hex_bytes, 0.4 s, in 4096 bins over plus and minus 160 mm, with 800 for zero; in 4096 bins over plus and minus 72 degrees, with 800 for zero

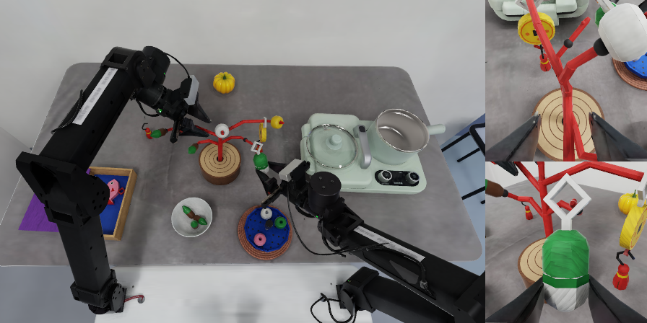R 81 613 300, -67 31 67, 72 9 68, 34. L -74 555 389, 70 71 -6, -9 0 -100, 37. Camera 770, 4 89 46, 100 -4 0

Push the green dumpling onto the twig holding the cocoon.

8007FC801800800800FFD7DD8078868027FF8019B1
